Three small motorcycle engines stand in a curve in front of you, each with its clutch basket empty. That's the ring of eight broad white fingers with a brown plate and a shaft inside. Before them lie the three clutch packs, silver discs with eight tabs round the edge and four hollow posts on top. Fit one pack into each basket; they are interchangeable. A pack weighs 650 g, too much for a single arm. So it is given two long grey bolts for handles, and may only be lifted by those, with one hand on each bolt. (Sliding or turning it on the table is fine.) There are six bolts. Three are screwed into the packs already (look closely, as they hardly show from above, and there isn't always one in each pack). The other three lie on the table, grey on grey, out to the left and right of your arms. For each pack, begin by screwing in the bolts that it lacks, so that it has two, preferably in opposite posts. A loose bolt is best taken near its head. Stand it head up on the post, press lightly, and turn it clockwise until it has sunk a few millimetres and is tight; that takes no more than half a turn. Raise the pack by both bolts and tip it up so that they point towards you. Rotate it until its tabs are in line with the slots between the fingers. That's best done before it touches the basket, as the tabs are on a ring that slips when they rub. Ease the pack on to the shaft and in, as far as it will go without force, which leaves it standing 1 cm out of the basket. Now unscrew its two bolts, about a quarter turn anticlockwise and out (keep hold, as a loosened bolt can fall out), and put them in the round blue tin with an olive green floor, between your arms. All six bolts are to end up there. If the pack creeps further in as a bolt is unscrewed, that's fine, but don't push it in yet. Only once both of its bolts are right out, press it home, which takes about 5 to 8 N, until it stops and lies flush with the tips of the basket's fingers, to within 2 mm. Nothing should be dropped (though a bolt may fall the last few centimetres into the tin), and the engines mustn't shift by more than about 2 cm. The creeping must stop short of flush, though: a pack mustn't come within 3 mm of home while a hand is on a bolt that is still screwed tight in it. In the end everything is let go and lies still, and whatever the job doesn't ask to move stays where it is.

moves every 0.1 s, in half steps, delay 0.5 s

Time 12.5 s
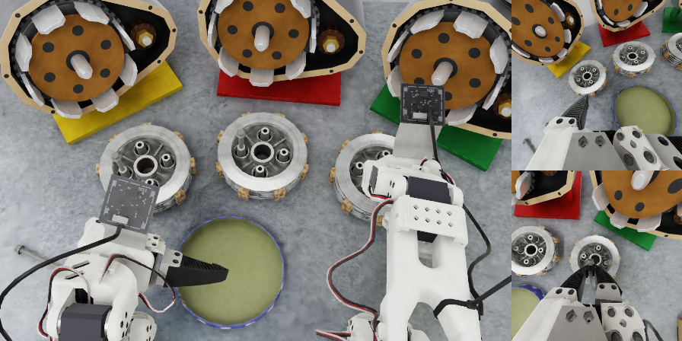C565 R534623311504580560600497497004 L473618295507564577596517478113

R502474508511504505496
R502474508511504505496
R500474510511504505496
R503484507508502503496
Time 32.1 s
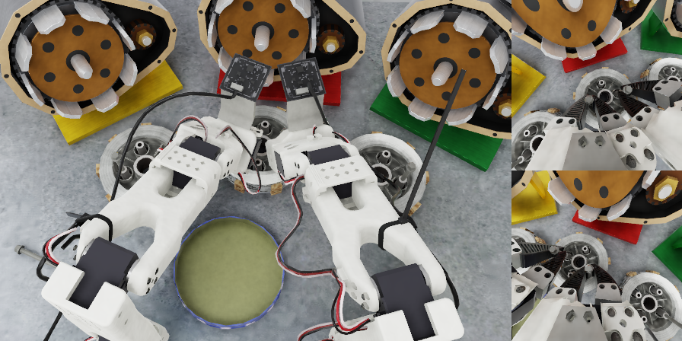C565 R513629322485581557597500524004 L500627323526577558591500459004

R498498499502496497496 L499500497
R499490497507494497496 L499494497506504499497
R499486494509494497496 L501488496510504500497
R498480489517490497496 L501482491514508500497
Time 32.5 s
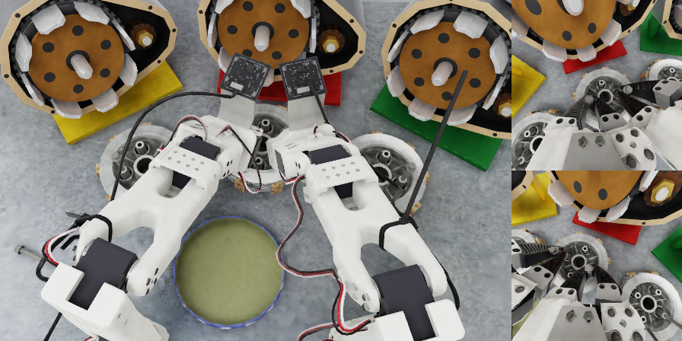C565 R513628322485580558597500524004 L500626323527576559591500459004

R496478485521486495496 L501478488522510500497
R495478479524482493496 L500476486526512501497
R493478478528482490496 L499478484529512500497
R493482478527482489496 L497478486530510501497
R491482482527482489496 L496480488529508500497
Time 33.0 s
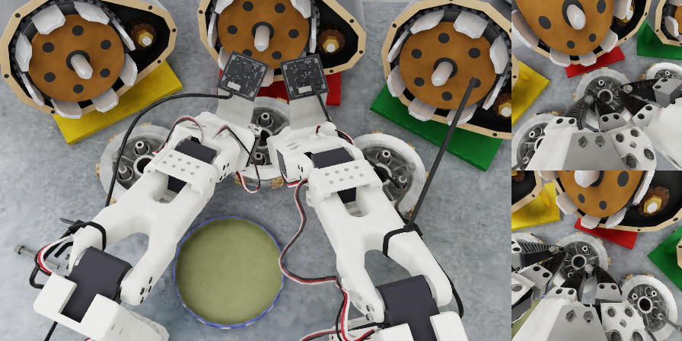C565 R513624323484574565596498526004 L500623323529570565590503456004

R492482487527484489496 L496478495530506501497
R493482493530486489496 L498476499532506500497
R494482498528490490496 L499478504532504500497
R493482503528490490496 L497482508529502500497
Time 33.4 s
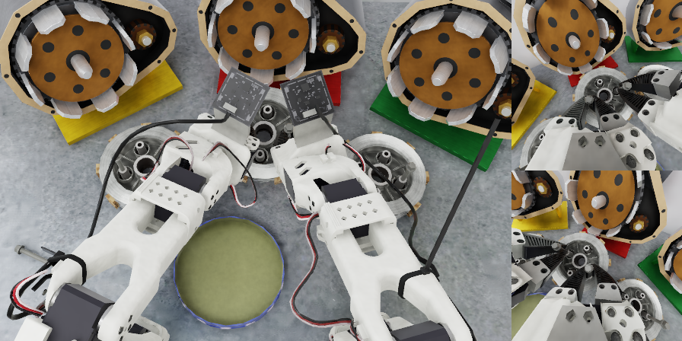C565 R513618320480560578593487534004 L500617320536555575586513450004

R492482502530490489496 L497482505529502500497
R494482498530492489496 L498480503532502500497
R492488497525492488496 L499484502529500500497
R493492500524494490496 L498482503528500498497
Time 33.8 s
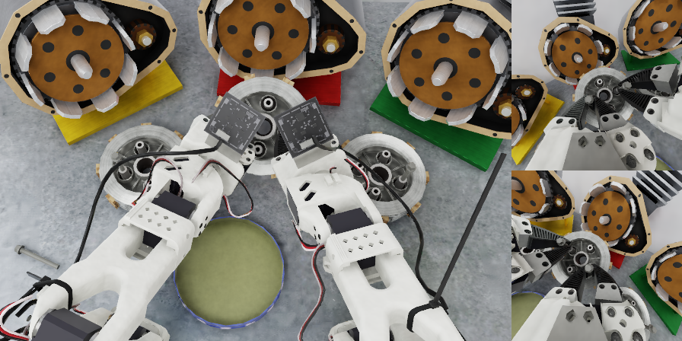C565 R512614320477545586589475537004 L500613319539540583584522450004

R492490509527496492496 L497478512532498495497
R493484517531498494496 L498476521533496494497
R494490520525500495496 L498482521530496491497
R493490517522498496496 L499480519528496490497
